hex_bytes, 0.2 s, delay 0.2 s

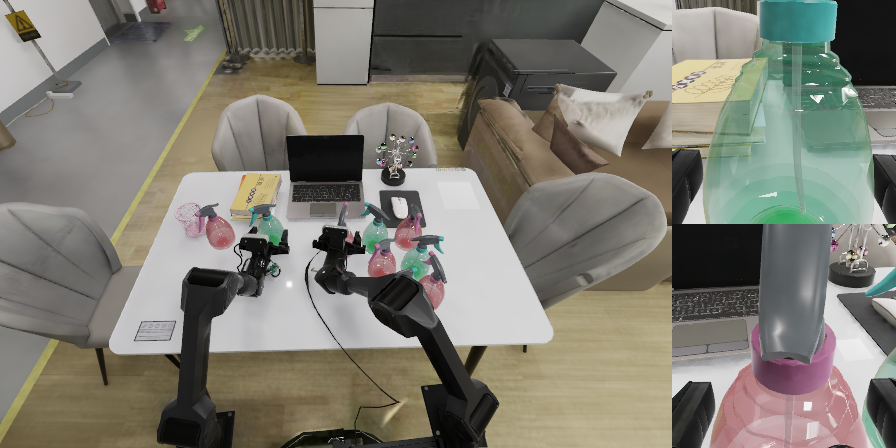R 20 777 635, 18 26 95, 98 -4 -17, 79. L -222 810 669, 12 5 99, 99 1 -12, 89. Camera 864, 0 75 66, 100 0 0

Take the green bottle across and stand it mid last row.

8498046F28008008001D0801805803800800800000
